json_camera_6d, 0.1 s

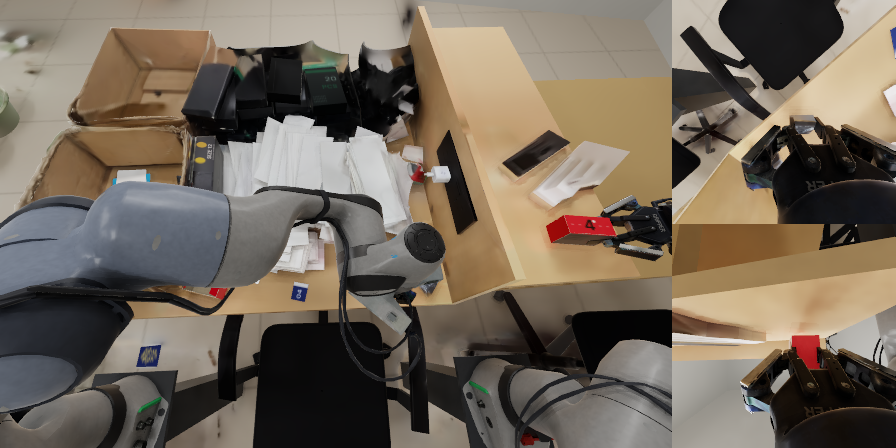R 551 20 592, -89 17 43, -5 89 -45, 33. L 125 176 733, -4 43 90, -79 -57 24, 39. Camera 793, 3 -40 -92
{"right": {"position": [0.551, 0.020, 0.592], "rotation": [0.457, 0.418, 0.785, -0.050, 0.893, -0.447], "gripper": 0.033}, "left": {"position": [0.125, 0.176, 0.733], "rotation": [-0.613, 0.701, -0.364, -0.789, -0.567, 0.237], "gripper": 0.039}}

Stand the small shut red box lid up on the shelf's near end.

{"right": {"position": [0.542, 0.023, 0.600], "rotation": [0.476, 0.381, 0.793, -0.025, 0.907, -0.421], "gripper": 0.000}, "left": {"position": [0.137, 0.178, 0.760], "rotation": [-0.594, 0.730, -0.339, -0.804, -0.554, 0.216], "gripper": 0.000}}
